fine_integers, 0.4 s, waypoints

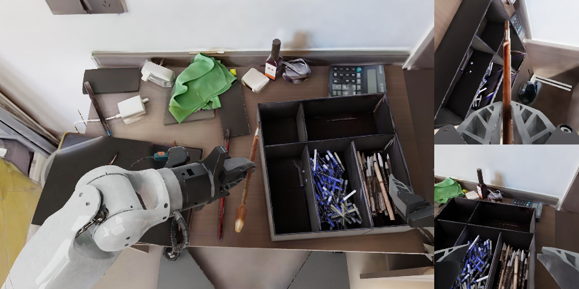R 356 -295 236, 77 24 -59, 29 -96 -1, 79. L 365 -9 232, 40 -76 -50, 43 -33 84, 6. Camera 170 -3 843, 37 8 -93, 4 -100 -7
35597,-29515,23576,-26476,-3822,-13477,7880,36511,-945,23185,19720,7306,1590,608

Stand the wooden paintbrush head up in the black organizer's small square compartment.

35597,-29515,23576,-26476,-3822,-13477,7880,36468,-7161,23354,18226,10449,461,0
